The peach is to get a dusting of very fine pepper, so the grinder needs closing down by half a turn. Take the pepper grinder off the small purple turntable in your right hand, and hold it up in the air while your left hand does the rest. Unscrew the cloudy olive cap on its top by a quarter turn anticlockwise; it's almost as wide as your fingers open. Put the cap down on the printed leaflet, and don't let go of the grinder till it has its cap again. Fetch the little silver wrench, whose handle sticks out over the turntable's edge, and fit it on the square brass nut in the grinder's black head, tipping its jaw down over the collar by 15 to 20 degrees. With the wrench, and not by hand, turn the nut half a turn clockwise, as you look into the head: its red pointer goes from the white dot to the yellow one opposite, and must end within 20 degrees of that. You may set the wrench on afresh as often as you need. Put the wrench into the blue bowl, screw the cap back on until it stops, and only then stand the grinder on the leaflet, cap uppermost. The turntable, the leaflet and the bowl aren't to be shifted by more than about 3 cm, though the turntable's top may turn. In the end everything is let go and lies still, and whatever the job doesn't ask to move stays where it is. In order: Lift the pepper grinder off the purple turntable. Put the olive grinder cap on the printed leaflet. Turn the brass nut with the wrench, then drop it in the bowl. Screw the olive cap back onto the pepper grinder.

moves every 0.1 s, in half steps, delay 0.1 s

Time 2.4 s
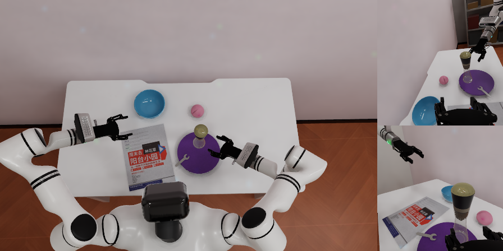C572 R532808332425547547554500584062e589717295 L448777341576554536526525407062e401685297

R492506506 L508486496501510506500
R492506506 L507488495501510506500
R492506506 L505490494498510506500
R492506506 L507488495498510506500
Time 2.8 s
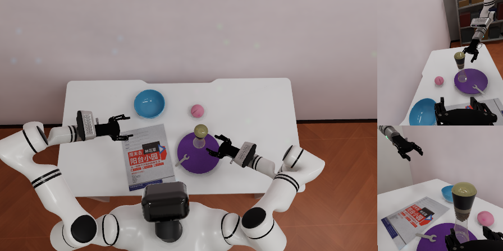C572 R530809333425547547554500584062e588718296 L450775339576557529518525405062e403681298

R493504505 L505488497501508506500
R496502502 L503492500
hold
hold
